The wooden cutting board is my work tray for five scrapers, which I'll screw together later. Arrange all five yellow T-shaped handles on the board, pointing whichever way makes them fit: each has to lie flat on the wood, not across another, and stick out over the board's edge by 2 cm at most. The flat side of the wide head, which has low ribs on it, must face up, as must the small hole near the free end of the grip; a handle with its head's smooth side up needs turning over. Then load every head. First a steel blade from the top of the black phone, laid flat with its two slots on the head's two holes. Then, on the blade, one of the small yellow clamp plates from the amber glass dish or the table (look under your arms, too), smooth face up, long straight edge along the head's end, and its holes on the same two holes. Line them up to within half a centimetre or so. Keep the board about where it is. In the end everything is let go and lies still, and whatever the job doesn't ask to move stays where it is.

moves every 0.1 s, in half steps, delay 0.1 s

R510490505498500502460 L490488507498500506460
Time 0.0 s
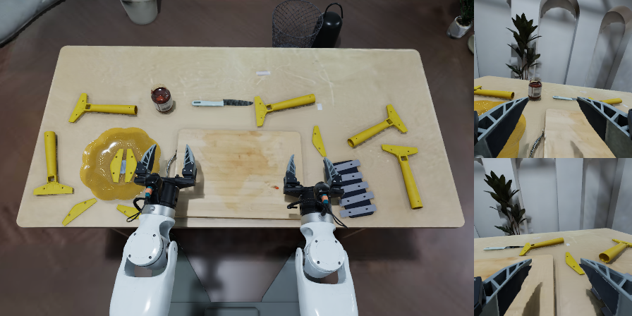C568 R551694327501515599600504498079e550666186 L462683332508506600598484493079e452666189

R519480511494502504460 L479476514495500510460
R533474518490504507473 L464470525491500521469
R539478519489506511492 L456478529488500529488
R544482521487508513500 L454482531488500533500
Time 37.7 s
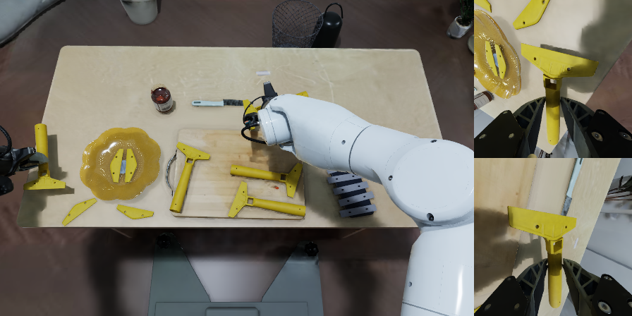C568 R527691363497579561468442575023e567593275 L376697324527591533410536476023e385608235

R467490454498480502490
R467490454500482502490
R465492452500482502490
R465494452500482502490e522492492
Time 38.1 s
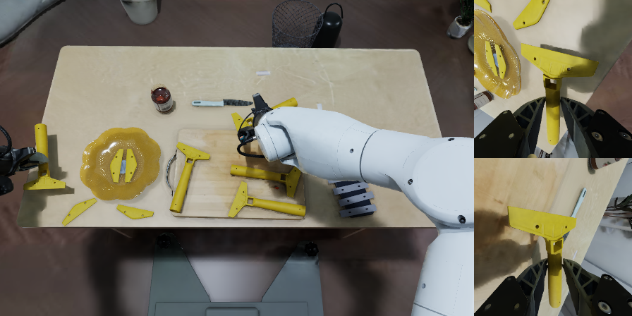C568 R519690353488580559459442571023e571589274 L376697324527591533410536476023e385608235

R467494454500482502490e522494492
R463494453500482502490
R463494453500480502490
R465494452502482504490
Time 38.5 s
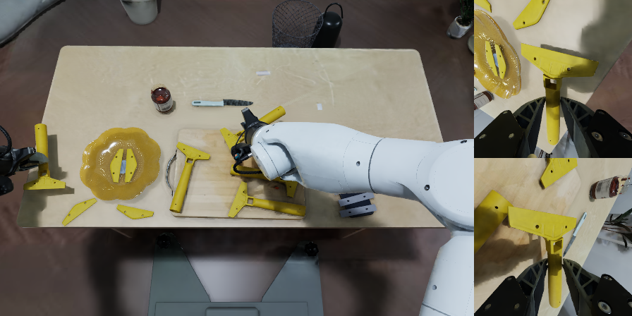C568 R513689345481580557452442566023e574587273 L376697324527591533410536476023e385608235

R467498452502482504490
R467500452502482502490
R467500452502482502490
R467502452502482502490
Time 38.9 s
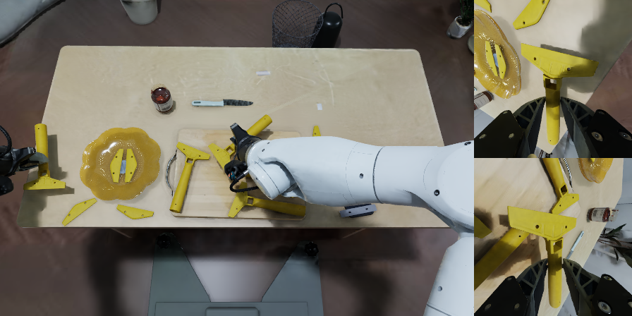C568 R505689334471578555444439557023e575586272 L376697324527591533410536476023e385608235

R469502454504482502490
R469504454504482504490e508510499
R471506458504482504490e508512499
R473506464504484504490
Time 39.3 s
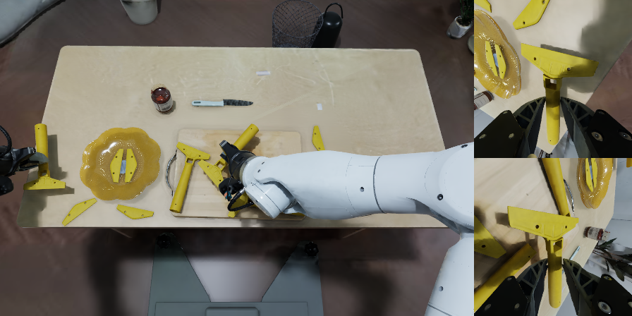C568 R498689325462576553439437547023e576586272 L376697324527591533410536476023e385608235

R484504479502490502490
R489508481502488502490
R484506479504486502490
R491508481502490502490
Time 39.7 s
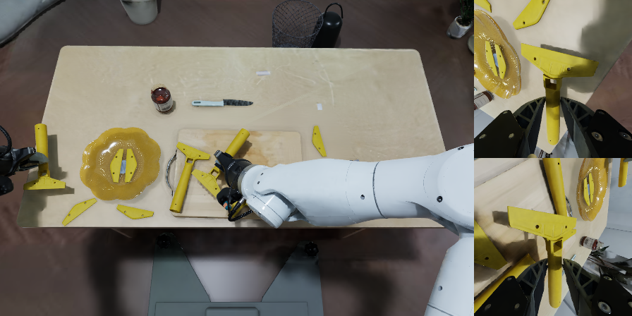C568 R494690321456574551436434540023e576587272 L376697324527591533410536476023e385608235

R491506485502490502490
R493508484504488502490
R493506486504490502490
R493510486502490502490
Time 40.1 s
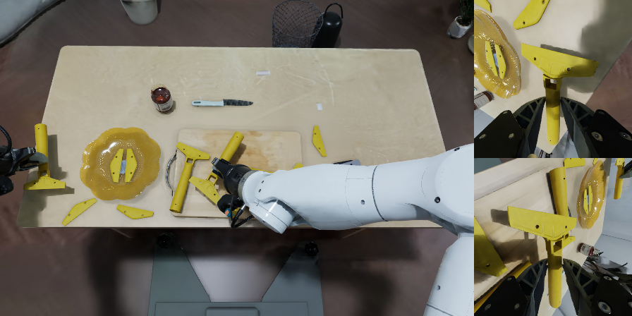C568 R492691318451572550434432533023e576587272 L376697324527591533410536476023e385608235

R491508489504488504490
R497508492502492502490
R500510494500494500490
R498510496502494500490
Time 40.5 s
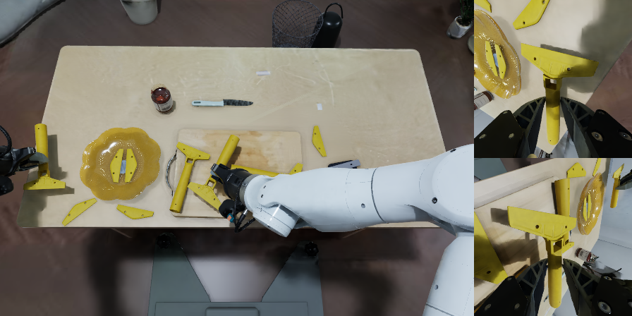C568 R491692316447570548433431527023e576588272 L376697324527591533410536476023e385608235

R500508498
R500504498
hold
hold
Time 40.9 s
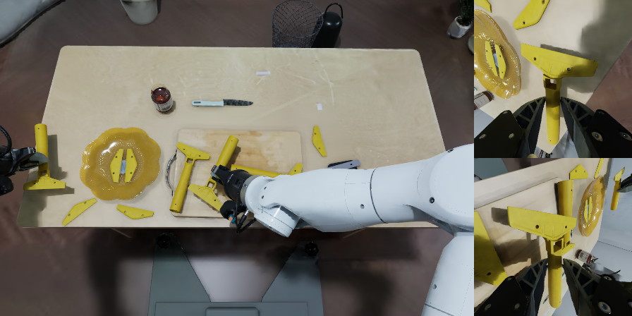C568 R491693315446570547433431526023e576589272 L376697324527591533410536476023e385608235

R500518500
R500536500
R502542498
R500534498
R500526500
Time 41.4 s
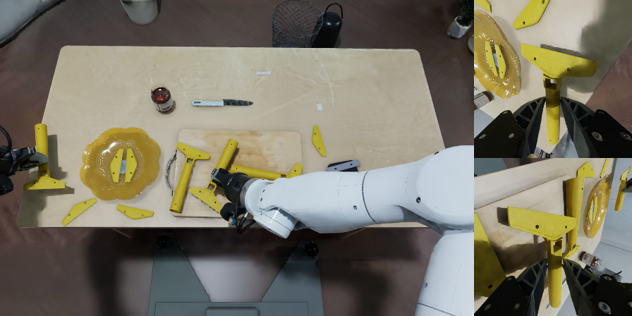C568 R491699315446570547433431525023e574593273 L376697324527591533410536476023e385608235

R502522500
R502516500
R500512500
R500506500500500502514
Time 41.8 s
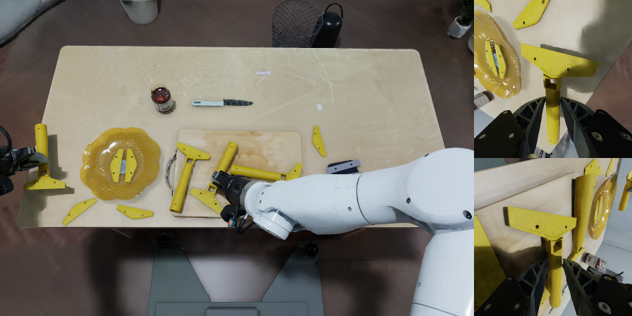C568 R491702315446570547433431526023e573596274 L376697324527591533410536476023e385608235

R500504500500500502510
R502502500500500500507
hold
hold
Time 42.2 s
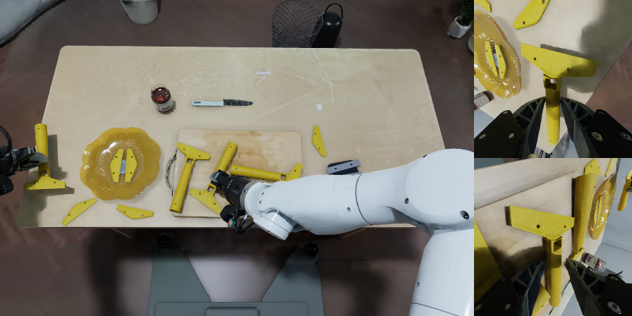C568 R491703316445569547433430525032e574596274 L376697324527591533410536476023e385608235

hold
R509492491
R519482485
R519456487
R515438491
R506454498
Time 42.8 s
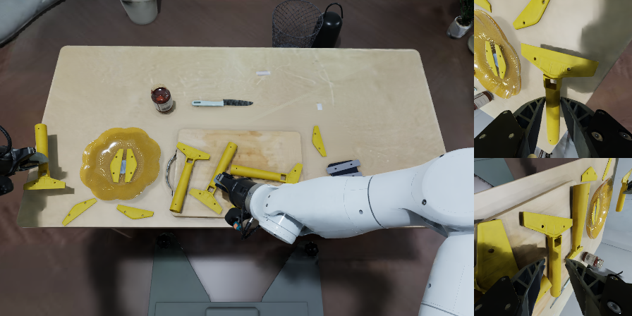C568 R494698312446570547433431526032e577592272 L376697324527591533410536476023e385608235

R500482502
R498496500e508506497
Re508506497
R498496500
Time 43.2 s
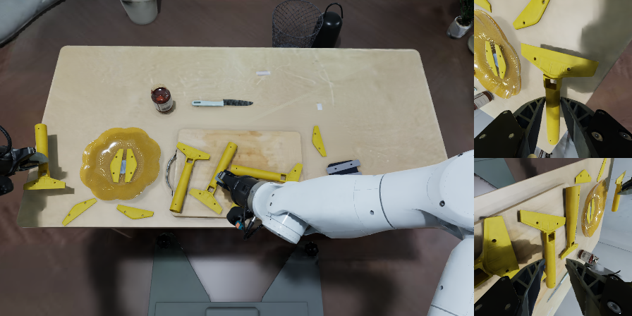C568 R495694312446570547433431525032e579589271 L376697324527591533410536476023e385608235

R498498500
R498498502
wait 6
R510492497500502500494 L518490503
R520486497498502500494 L536482505498498500490
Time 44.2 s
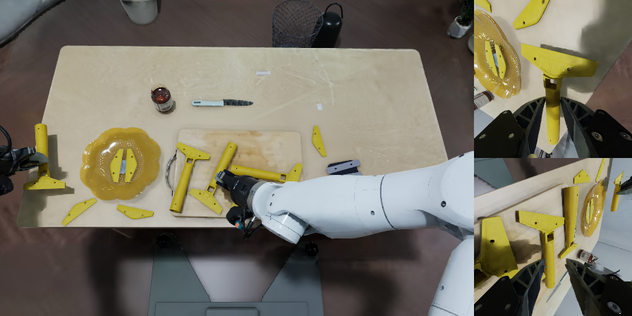C568 R495694312446569547433430525031e580589271 L377697324527591533410536476023e385608234

R528486494494502500500 L551480508498494500490
R536490493492504501500 L555484508500492500490
R540494493490504501500 L559488508500492500490
R540496493490506501500 L559490506500492500490
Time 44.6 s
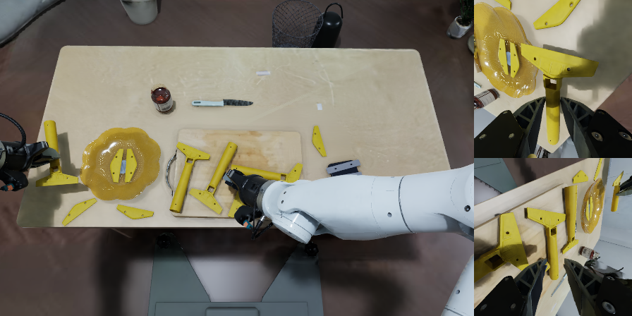C568 R500691311446571545434431530027e585586268 L386694326525591533411535470023e384606232

R540496493490506501500 L559490508500492500490
R537498491488506501500 L559492506498490500490
R540498493488506501500 L559492508500490500490
R540498493490506501500 L559492510500492500490
